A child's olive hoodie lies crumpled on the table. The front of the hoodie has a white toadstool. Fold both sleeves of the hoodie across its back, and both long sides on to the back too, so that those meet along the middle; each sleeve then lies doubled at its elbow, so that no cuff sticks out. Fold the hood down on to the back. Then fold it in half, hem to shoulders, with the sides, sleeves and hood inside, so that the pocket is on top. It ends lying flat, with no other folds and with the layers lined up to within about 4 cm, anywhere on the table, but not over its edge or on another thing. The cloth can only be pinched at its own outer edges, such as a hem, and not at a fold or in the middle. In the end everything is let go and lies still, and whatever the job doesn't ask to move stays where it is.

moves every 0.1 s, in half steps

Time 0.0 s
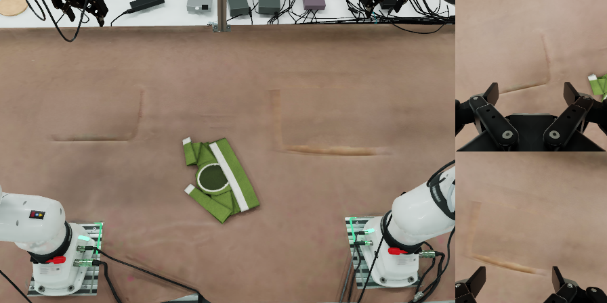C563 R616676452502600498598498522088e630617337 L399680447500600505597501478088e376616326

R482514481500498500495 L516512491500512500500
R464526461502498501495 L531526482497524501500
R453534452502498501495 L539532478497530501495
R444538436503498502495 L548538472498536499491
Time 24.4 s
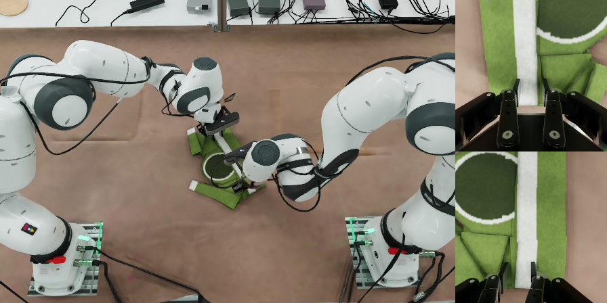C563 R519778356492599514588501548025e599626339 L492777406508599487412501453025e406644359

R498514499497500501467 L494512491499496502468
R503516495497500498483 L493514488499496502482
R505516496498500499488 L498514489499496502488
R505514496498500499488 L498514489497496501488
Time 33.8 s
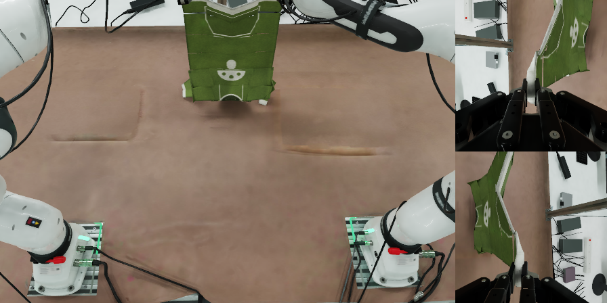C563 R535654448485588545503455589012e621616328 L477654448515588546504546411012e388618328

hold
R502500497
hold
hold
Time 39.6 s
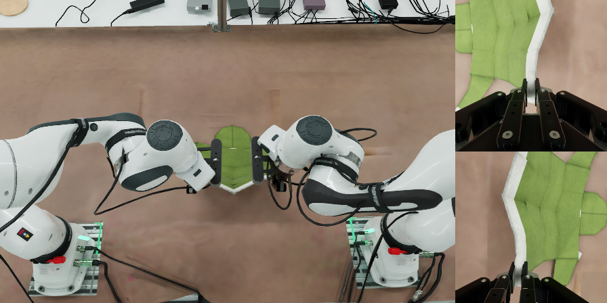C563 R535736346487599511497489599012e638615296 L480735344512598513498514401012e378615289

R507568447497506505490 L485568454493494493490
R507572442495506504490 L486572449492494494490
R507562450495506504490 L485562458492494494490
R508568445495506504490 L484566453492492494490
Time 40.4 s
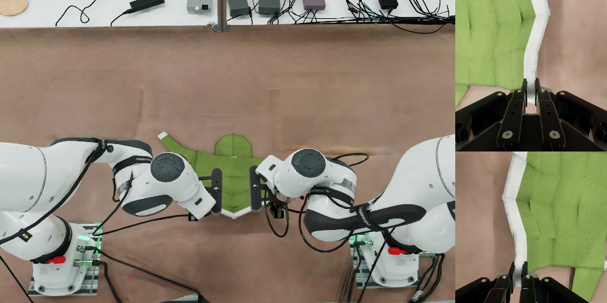C563 R534753331487599506498494600012e629614301 L481752328514599507498507400012e384615295

R511560452497506505490 L480562465497494498490
R513566448496506502490 L478568464497494498490
R513572444496506502490 L479572467497494498490
R514560454 L478562478497494498490
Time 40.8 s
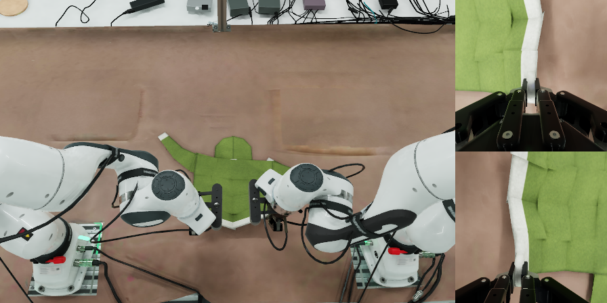C563 R534761323486599503498497600012e623614306 L481760320514599506499506400012e389615301

R513566451498504503490 L478568471494494498490
R514566454496504502490 L480568469494496498490
R515558464 L480560472492494497490
R516554462496504502490 L481558468489494498490
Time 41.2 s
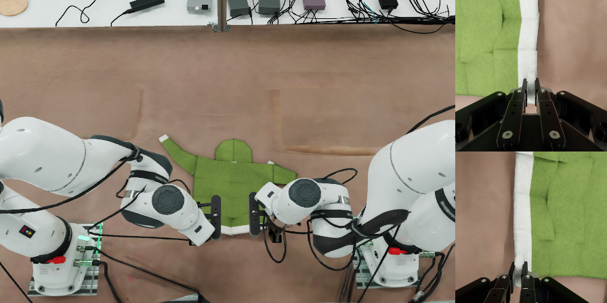C563 R534769317486599503498497600012e615615312 L480768315515599505499505400012e395617312

R515548464496504502490 L483552472490496501490
R510542463493504503490 L485544476493496500490
R508534467493504503490 L490536476494498501490
R506530470493502503490 L490528479
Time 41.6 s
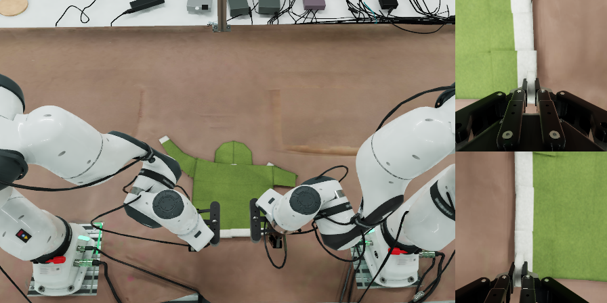C563 R535774314486599502499498600012e609617320 L480774311514599502499502400012e400620320

R507526468 L491522484
R508522467 L489520488497496498490
R508520467 L489520488
R508520467 L486520488
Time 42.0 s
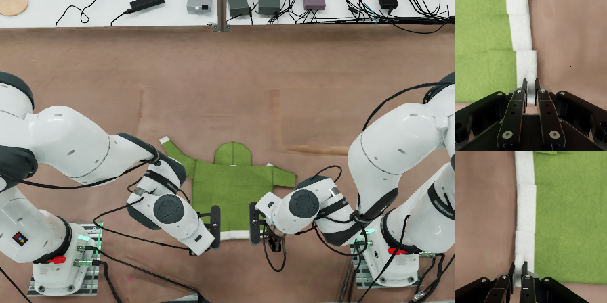C563 R535777312486599501499498600012e605619323 L480776309515599501499502400012e403621321

R510520468494502501490 L487522487
R510516471494502501490 L488516489
R511512473 L489512495
R512508479 L489508498
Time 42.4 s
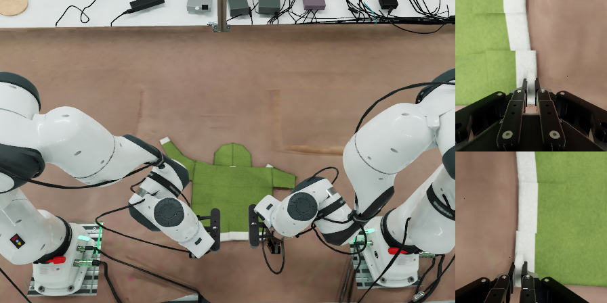C563 R534778311486599501499499600012e603620324 L480778307515599501500501400012e405622322

R512506479 L487504501
R512504482 L487504501
R513504480 L486504500
R513504480 L486504500
R513504480 L486504500
R513504480 L486504500
R513504480 L486504500
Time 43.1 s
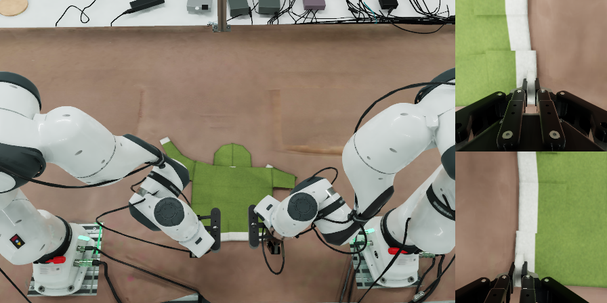C563 R534778310486599500499500600012e603620324 L480778308515599501500501400012e405622322

R514504483 L486504500
R515504488 L485504497
R513502494 L485502497
R511502498 L488500497
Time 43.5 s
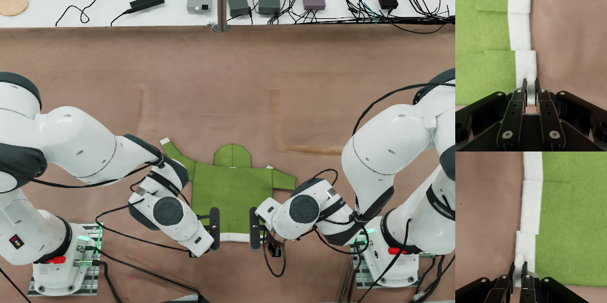C563 R534779308485599499499501600012e602620324 L480778308515599500501500400012e406622322

R510500499 L489500498
R510500499 L489500498
R510500499 L489500498
R510500499 L489500498
R510500499 L488500499
R510500499 L488500499
R510500499 L490500501
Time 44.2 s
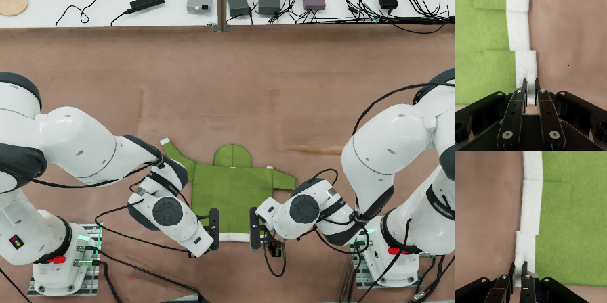C563 R535779308485599499500501600012e602620324 L479779307515599500501500400012e406622322

R510500499 L493498500
R507500500 L493498500
R503498502 L493498500
L493498500
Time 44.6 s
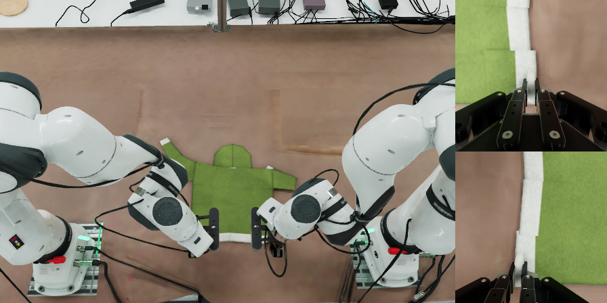C563 R536779308486599499500501600012e602620324 L479779307515599500501500400012e406622322

L493498500
L493498500
L494498501
L496498502
L498496503
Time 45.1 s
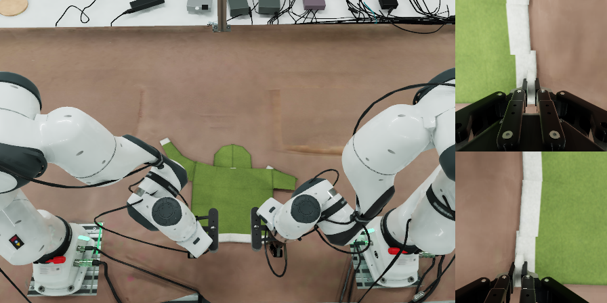C563 R536779308486599499500501600012e602620324 L479779307515599500501500400012e406622322

L498496503
L498496503
L498496503
L498496503
L499496504
R501494503502500501531 L499496504
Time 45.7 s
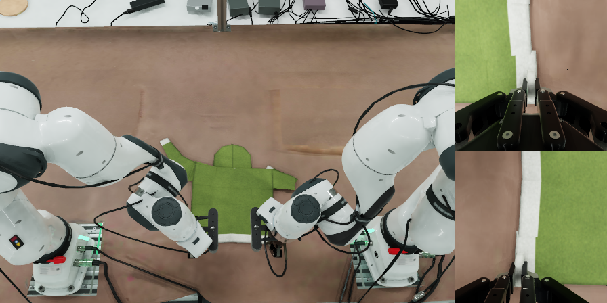C563 R536779308486599499500501600012e602620324 L478779307515599500501500400012e406622322

R502492501502500501531 L499496504
R502492501500500500531 L499496504
R503494502500500500520 L499496504
R476460508500500500507 L499496504
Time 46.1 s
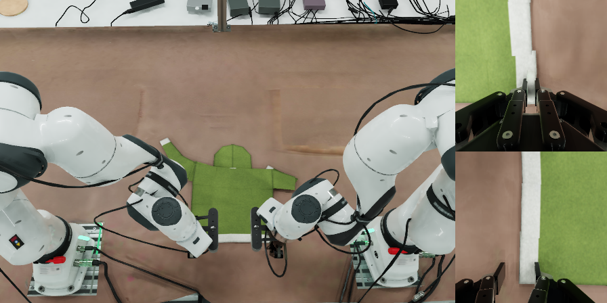C563 R535778308485599499500502600043e603620323 L478779307515599500501500400012e406622322

R448424513 L499496502
R449396543 L499496502
R461380575503494495500e607464372 L499496502
R485390594503494495500e602472373 L499496502
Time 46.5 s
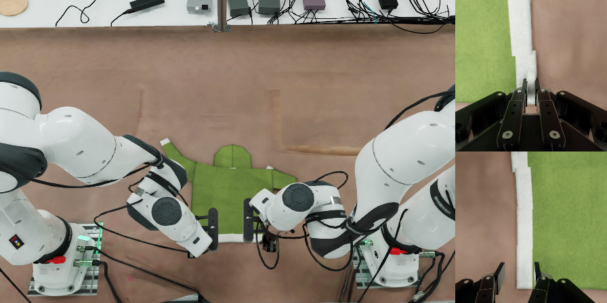C563 R529769312485599497503503600043e611617316 L478779307515599500501500400012e405622322

R502400600502494494500e591480390 L499496502
R513412595499492494500e577488414 L499496502
R509440562498494496500 L499496502
R493458550493494496500 L499496502
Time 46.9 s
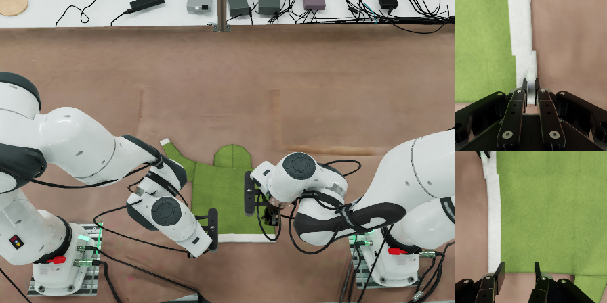C563 R531757328487599501502500600043e622614304 L478779307515599500501500400012e405622322

R476470547489494495500
R462470556487494494500
R464478546486494496500
R460484553487492494500
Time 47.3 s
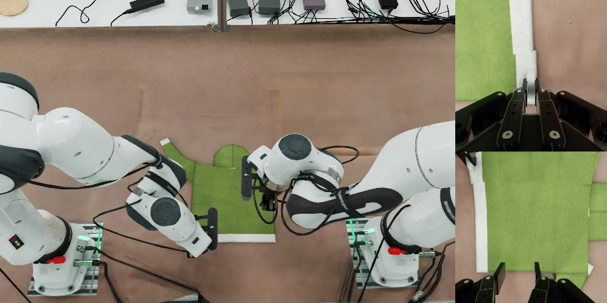C563 R529752337488599500503500600043e622614305 L478778308515599501501500400012e405622321

R458490556487490494500
R453492567486490493500
R457498550484492494500
R455504556484492494500
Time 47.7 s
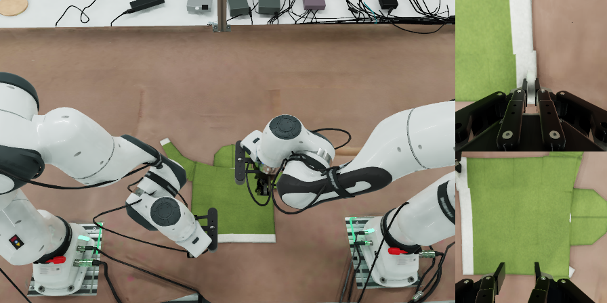C563 R526749348490600499503501600043e619614311 L478778307515599501501500400012e405622321

R454508561484492494500
R452508571484492494500
R457508553484492494500
R455512559484492494500
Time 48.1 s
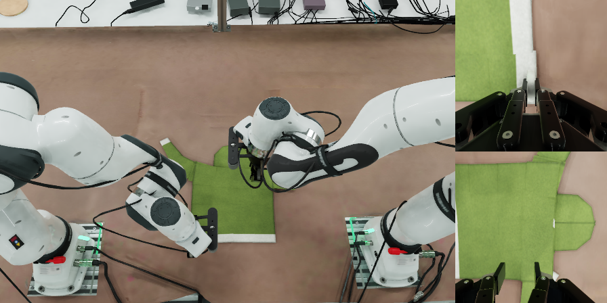C563 R522749358492600497503503600043e615616320 L478778307515599501501500400012e405622321

R455516564484492494500
R453516577484492494500
R460516560484494494500
R458518566484494494500
